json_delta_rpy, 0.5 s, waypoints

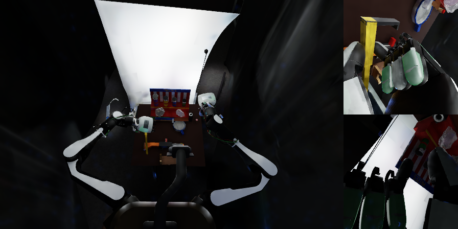R 496 -203 243, 21 55 -81, -97 2 -24, 28, tips 46 98 68, 47 46 72, 21 76 6, 35 74 -11, 48 72 -25. L 431 142 90, -18 2 -98, 5 -100 -3, 14, tips 31 -90 71, 31 -49 73, 20 -73 13, 36 -71 1, 49 -73 -16. Camera -101 -20 1123, 54 0 -84, 0 -100 1

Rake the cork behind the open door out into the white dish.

{"right": {"position": {"x": -21.8, "y": 17.3, "z": -14.5}, "rotation": {"roll": -4.9, "pitch": -2.3, "yaw": 8.9}, "grip": 0.36, "thumb": {"thumb_x": 0.1, "thumb_y": -0.8, "thumb_z": -0.2}, "index": {"index_x": 0.0, "index_y": 0.2, "index_z": -0.1}}, "left": {"position": {"x": 6.9, "y": -63.5, "z": 8.6}, "rotation": {"roll": 0.8, "pitch": 2.2, "yaw": -1.2}, "grip": 0.00, "thumb": {"thumb_x": 0.0, "thumb_y": -0.1, "thumb_z": 0.0}, "index": {"index_x": 0.0, "index_y": 0.1, "index_z": 0.0}}}
